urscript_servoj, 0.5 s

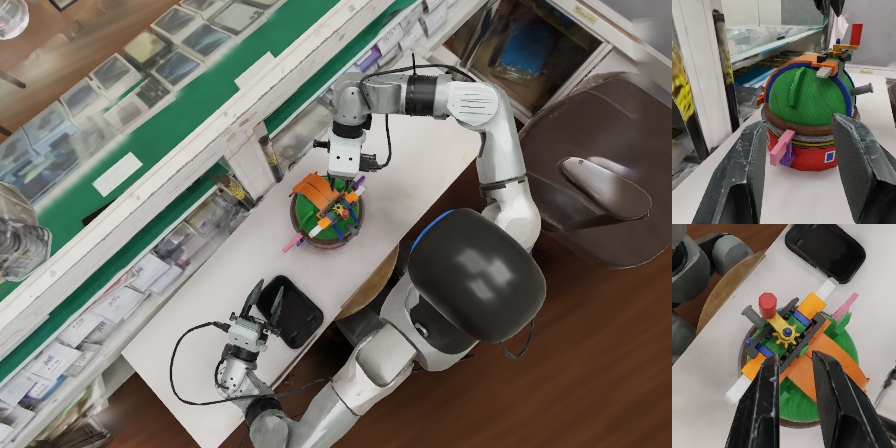R joints -113 -49 104 20 66 -15 81, 258 -13 217, -38 50 -78, 75 66 6, 16. L joints 3 86 -42 7 -94 -55 -72, 213 201 157, 45 -89 5, -89 -45 0, 33. Camera 82 155 919, 18 -16 -97, -67 -74 0
servoj([-1.9652, -0.8481, 1.8192, 0.3544, 1.1480, -0.2548, 1.4146]) # right
rq_move(206) # right
servoj([0.0569, 1.5094, -0.7301, 0.1196, -1.6461, -0.9607, -1.2625]) # left
rq_move(152) # left

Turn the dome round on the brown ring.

servoj([-2.2405, -0.9969, 1.8971, -0.0736, 0.6568, -0.2383, 1.0963]) # right
rq_move(207) # right
rq_move(155) # left
